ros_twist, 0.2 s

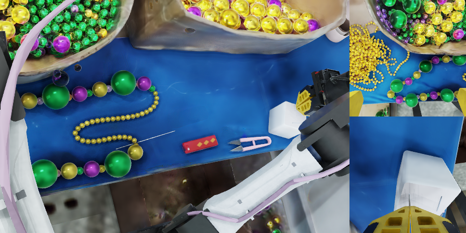R 202 -499 82, 2 21 -98, -99 15 1, 0. L 271 195 306, 45 0 -90, 1 -100 1, 94. Camera 24 202 865, 22 -44 -87, -25 -89 39

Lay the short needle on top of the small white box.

right_twist: {linear: {x: -0.005, y: 0.015, z: -0.020}, angular: {x: 0.01, y: 0.01, z: 0.00}}
right_gripper: {position: 0.000}
left_twist: {linear: {x: 0.000, y: 0.000, z: 0.000}, angular: {x: 0.00, y: 0.00, z: 0.00}}
left_gripper: {position: 0.094}
